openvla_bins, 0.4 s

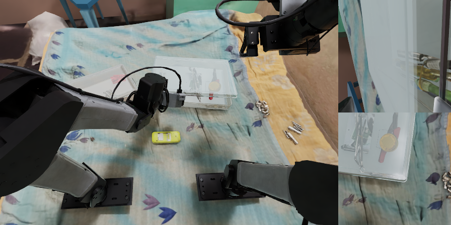R 229 -150 383, -3 3 100, 100 -6 4, 98. L -28 -103 611, 22 -51 83, -9 84 54, 61. Camera 603, 1 -49 -87

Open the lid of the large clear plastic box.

128 128 128 128 128 128 255 126 96 110 120 153 134 157
